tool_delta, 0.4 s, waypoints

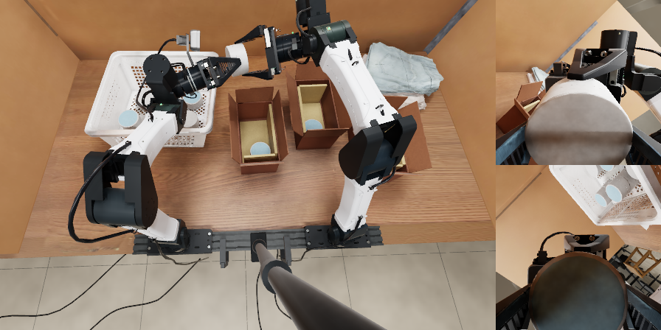R -12 458 449, -96 28 -1, 21 69 -69, 72. L -35 462 438, 92 -8 38, 21 -72 -66, 72. Camera 790, 0 94 34, 100 0 0

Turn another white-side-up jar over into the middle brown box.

R500500500500500500459 L500500500500500500519
